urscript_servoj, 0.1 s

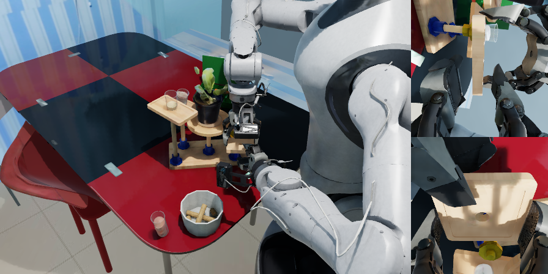R joints 3 -55 -11 -124 -9 2 69, 254 -23 170, -3 24 -97, 100 -3 -4, 88. L joints 49 -24 -2 -127 -34 -9 1, 238 19 180, 31 -91 -29, 6 -29 96, 30. Camera 308 780 851, 5 -77 -63, -100 -7 0
servoj([0.0558, -0.9548, -0.1838, -2.1568, -0.1568, 0.0387, 1.2096]) # right
rq_move(69) # right
servoj([0.8591, -0.4124, -0.0287, -2.2188, -0.6020, -0.1553, 0.0184]) # left
rq_move(191) # left

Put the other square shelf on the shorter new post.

rq_move(108) # right
servoj([0.8560, -0.4549, -0.0308, -2.2014, -0.6008, -0.1307, 0.0326]) # left
rq_move(192) # left
